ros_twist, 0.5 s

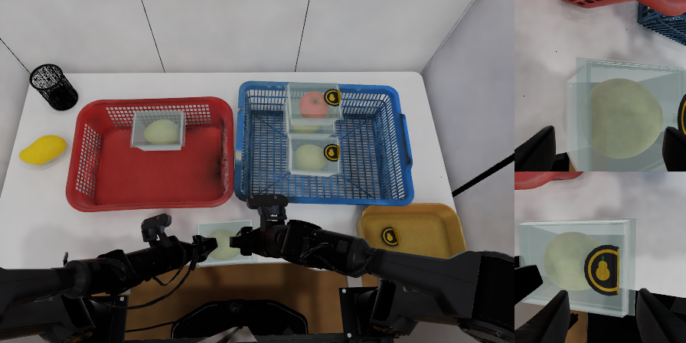R 142 -43 140, 25 33 -91, 7 -95 -32, 45. L 142 78 78, 35 -58 -74, 2 -78 63, 71. Camera -21 -21 902, 39 -4 -92, -3 -100 3

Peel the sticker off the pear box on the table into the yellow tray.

right_twist: {linear: {x: -0.003, y: 0.002, z: 0.000}, angular: {x: 0.00, y: 0.00, z: 0.02}}
right_gripper: {position: 0.044}
left_twist: {linear: {x: 0.001, y: 0.001, z: 0.001}, angular: {x: 0.00, y: 0.00, z: 0.00}}
left_gripper: {position: 0.071}
